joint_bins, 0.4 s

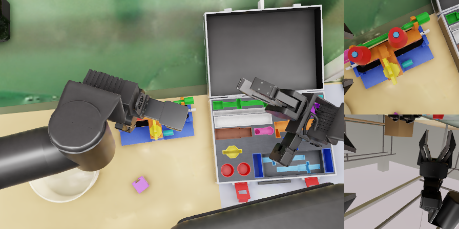R joints 21 -43 16 -100 78 -25 -50, 318 -149 240, 55 77 32, -29 -19 94, 54. L joints -63 46 -96 -130 -19 56 -73, 325 110 181, 1 -5 -100, -87 49 -3, 53. Camera 190 50 904, 15 -3 -99, -22 -98 0

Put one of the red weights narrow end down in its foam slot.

120 118 133 117 175 144 114 126 121 122 119 134 124 118 122 126
